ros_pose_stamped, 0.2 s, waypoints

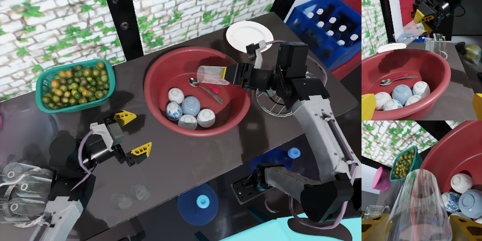R 333 -290 293, 73 56 -40, 10 -66 -75, 55. L 273 27 286, 13 -99 -6, -99 -13 -3, 92. Camera 41 4 808, 37 -17 -91, -41 -91 0
right_pose: {position: {x: 0.3334, y: -0.2903, z: 0.2933}, orientation: {x: -0.827, y: 0.121, z: -0.382, w: 0.395}}
right_gripper: {position: 0.0546}
left_pose: {position: {x: 0.2727, y: 0.0267, z: 0.2858}, orientation: {x: 0.543, y: -0.487, z: 0.521, w: 0.444}}
left_gripper: {position: 0.0924}

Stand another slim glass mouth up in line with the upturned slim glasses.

right_pose: {position: {x: 0.3021, y: -0.1944, z: 0.2963}, orientation: {x: -0.769, y: 0.099, z: -0.250, w: 0.580}}
right_gripper: {position: 0.0435}
left_pose: {position: {x: 0.2681, y: 0.0284, z: 0.2871}, orientation: {x: 0.509, y: -0.499, z: 0.494, w: 0.498}}
left_gripper: {position: 0.0937}
